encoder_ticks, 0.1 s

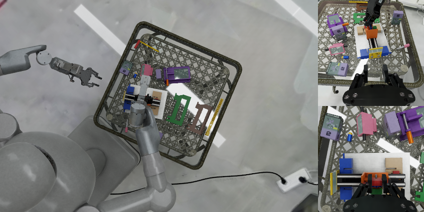R joints 70 27 -82 -89 113 51 -47, 497 -6 125, 38 26 -89, 55 -83 0, 19. L joints -65 86 91 -111 -60 1 -37, 380 197 186, 37 -79 -49, -91 -42 0, 29. Camera 414 -191 1491, 7 7 -99, 71 -70 0
2844,2356,1111,1035,3339,2627,1509,19,1305,3026,3080,785,1364,2058,1630,29

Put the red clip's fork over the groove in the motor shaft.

2849,2356,1095,1036,3334,2615,1519,0,1305,3026,3080,785,1364,2058,1630,30
